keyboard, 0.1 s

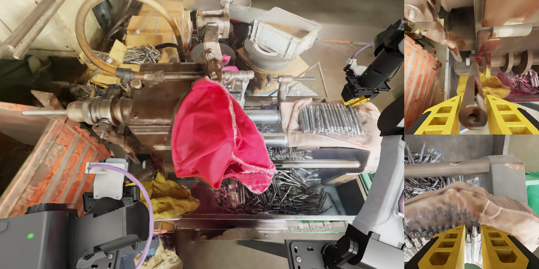R 502 510 402, 2 100 -7, 100 -3 -4, 15. L -189 457 103, -2 74 67, 100 5 -2, 26. Camera 539, -1 88 48, 100 1 0

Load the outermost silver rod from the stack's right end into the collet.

R> x1 L> x26
